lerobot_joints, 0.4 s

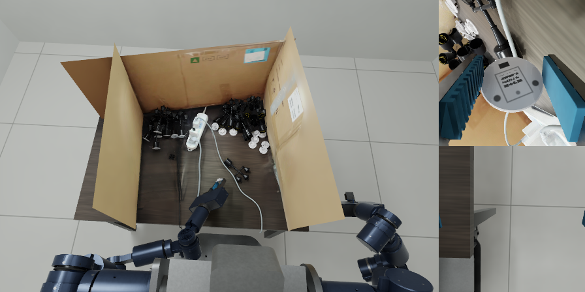R joints 121 -67 60 134 34 -127 -131, 311 -421 164, 32 2 -95, 4 -100 -1, 92. L joints -81 -92 165 -95 61 58 60, 401 44 60, 80 -36 -49, -14 68 -72, 38. Camera 76 50 1221, 40 0 -92, 5 -100 2
{"right_j1.pos": 120.6, "right_j2.pos": -67.1, "right_j3.pos": 59.5, "right_j4.pos": 133.9, "right_j5.pos": 34.5, "right_j6.pos": -127.1, "right_j7.pos": -131.0, "right_grip.pos": 99, "left_j1.pos": -80.6, "left_j2.pos": -91.8, "left_j3.pos": 165.0, "left_j4.pos": -94.7, "left_j5.pos": 61.4, "left_j6.pos": 58.4, "left_j7.pos": 60.4, "left_grip.pos": 41}

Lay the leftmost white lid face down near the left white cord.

{"right_j1.pos": 120.7, "right_j2.pos": -66.9, "right_j3.pos": 60.0, "right_j4.pos": 133.8, "right_j5.pos": 34.8, "right_j6.pos": -127.1, "right_j7.pos": -131.3, "right_grip.pos": 99, "left_j1.pos": -79.6, "left_j2.pos": -90.9, "left_j3.pos": 165.4, "left_j4.pos": -92.2, "left_j5.pos": 64.6, "left_j6.pos": 58.8, "left_j7.pos": 100.4, "left_grip.pos": 33}
